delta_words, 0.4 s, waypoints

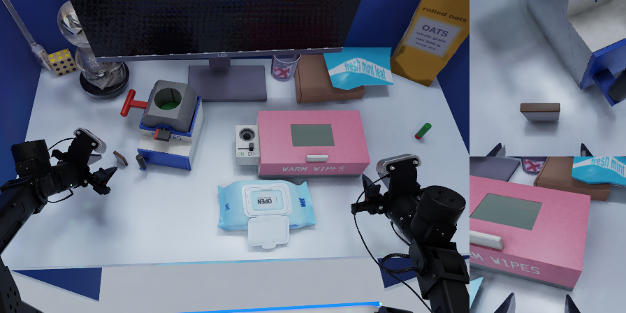R 312 694 319, -20 47 86, 97 1 23, 35. L -296 790 391, 44 65 62, 81 1 -59, 53. Camera 851, 2 89 46, 100 -2 0

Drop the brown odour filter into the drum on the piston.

R right 0 L right 16 down 23 away 27 tipaway 1 ccw 1 open 1
